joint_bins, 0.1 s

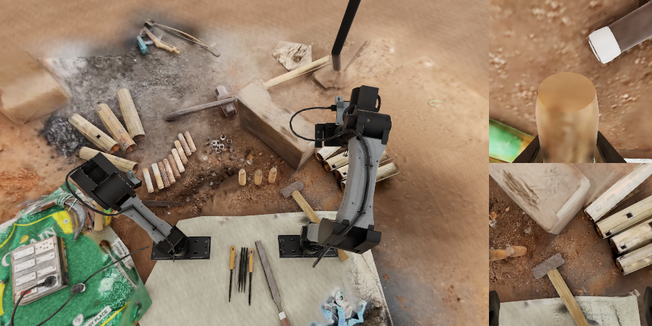R joints -13 76 98 -85 -5 -10, 268 -279 403, 45 -2 -89, -4 -100 0, 98. L joints 49 117 66 -43 -12 81, 185 496 62, -20 7 -98, -53 -85 5, 30. Camera -158 -1 1064, 46 0 -89, -2 -100 0

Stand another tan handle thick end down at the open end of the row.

128 128 128 128 128 128 255 121 121 124 131 144 124 39
